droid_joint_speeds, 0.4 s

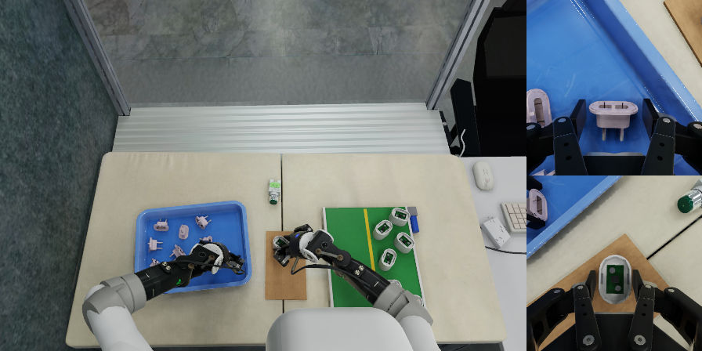R joints -41 -7 58 -62 50 -6 48, 468 0 38, 34 41 -85, 77 -63 0, 48. L joints -56 34 -96 -80 -9 22 -29, 449 158 20, 37 -22 -90, -51 -86 0, 59. Camera 4 50 1266, 50 0 -87, -2 -100 -1

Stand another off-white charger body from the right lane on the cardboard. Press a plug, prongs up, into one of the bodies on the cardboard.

[0.01, -0.08, -0.03, -0.18, -0.03, 0.04, 0.12, 0.43, -0.03, 0.06, 0.01, -0.12, 0.00, 0.05, -0.05, 0.33]
